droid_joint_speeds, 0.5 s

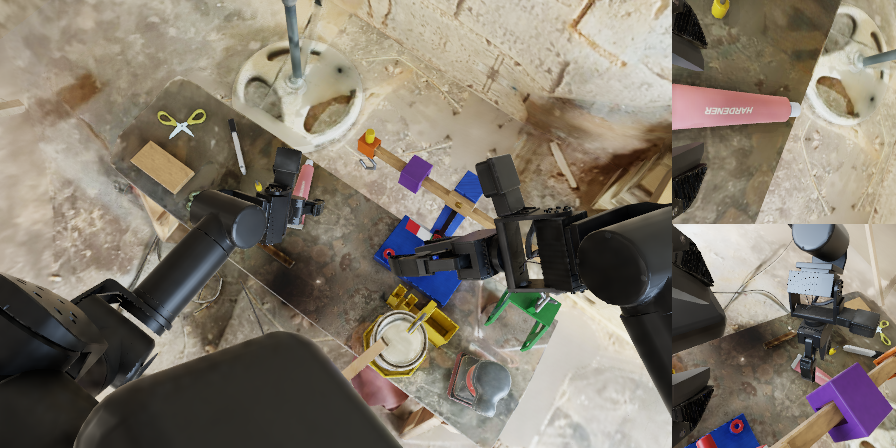R joints -67 -30 68 -91 -80 70 20, 382 48 312, -21 64 -74, 79 -34 -52, 59. L joints -2 15 1 -85 40 44 30, 444 344 40, 50 22 -84, 39 -92 0, 64. Camera 148 18 995, 29 21 -93, 58 -81 0

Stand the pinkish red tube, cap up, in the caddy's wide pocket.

[0.00, 0.00, 0.00, 0.00, 0.00, 0.00, 0.00, 0.30, -0.11, 0.08, -0.15, 0.25, 0.09, -0.18, -0.02, 0.22]
